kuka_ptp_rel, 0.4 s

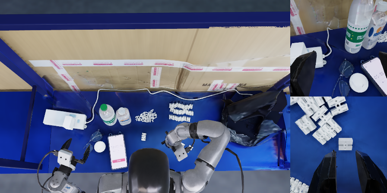R joints -96 -51 111 -24 -37 -28 45, 178 -97 24, 0 0 -100, -51 86 0, 24. L joints 18 20 76 -38 -21 46 -79, 158 295 160, 90 -31 -29, -32 -95 3, 80. Camera 21 23 1112, 34 0 -94, 0 -100 0

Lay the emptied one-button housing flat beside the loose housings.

R: PTP_REL {A1 -0.38, A2 0.12, A3 -0.26, A4 -0.14, A5 1.12, A6 -0.17, A7 0.55}
R: GRIP(23.3)
